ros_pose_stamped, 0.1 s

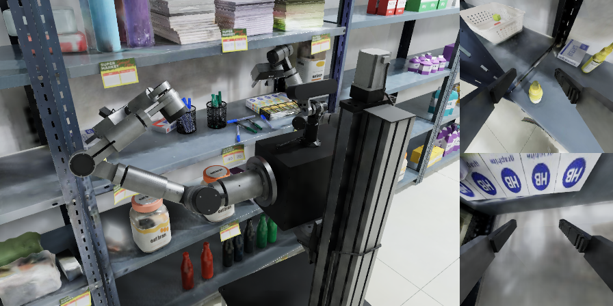R 726 -219 99, 72 -6 -69, 8 100 0, 64. L 406 581 148, 59 55 -59, 69 -73 0, 57. Base. Camera -653 663 638, 77 -40 -49, -46 -89 0
right_pose: {position: {x: 0.7262, y: -0.2192, z: 0.0989}, orientation: {x: 0.035, y: 0.919, z: -0.018, w: 0.391}}
right_gripper: {position: 0.0640}
left_pose: {position: {x: 0.4060, y: 0.5808, z: 0.1484}, orientation: {x: -0.829, y: -0.331, z: -0.420, w: 0.166}}
left_gripper: {position: 0.0575}
base: {forward: 0.0000, left: 0.0000, turn_left: 0.000}

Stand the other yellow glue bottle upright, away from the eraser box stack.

right_pose: {position: {x: 0.7263, y: -0.2190, z: 0.0986}, orientation: {x: 0.035, y: 0.920, z: -0.017, w: 0.391}}
right_gripper: {position: 0.0643}
left_pose: {position: {x: 0.4091, y: 0.5788, z: 0.1478}, orientation: {x: -0.829, y: -0.332, z: -0.418, w: 0.168}}
left_gripper: {position: 0.0583}
